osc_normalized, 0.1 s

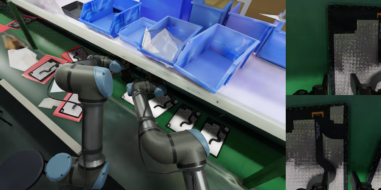R 676 328 24, 0 23 -97, 0 -97 -23, 36. L 673 465 22, 0 -23 -97, 0 -97 23, 36. Camera 51 -115 975, 50 37 -78, 59 -80 0

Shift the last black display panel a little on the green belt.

[0.000, -0.025, -0.001, 0.000, 0.001, -0.010, 0.18, 0.006, -0.030, -0.001, 0.000, 0.000, 0.000, 0.17]
